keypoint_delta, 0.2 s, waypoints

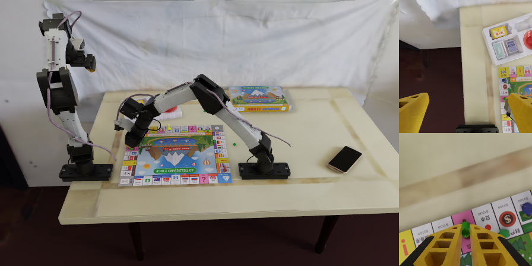R -297 891 1070, -48 86 14, 26 -1 96, 8. L -485 594 1180, 1 87 48, 100 0 -1, 94. Camera 923, 0 61 79, 100 0 0

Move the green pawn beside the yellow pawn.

R500496500502501506499501494 L500500500500500500500500500
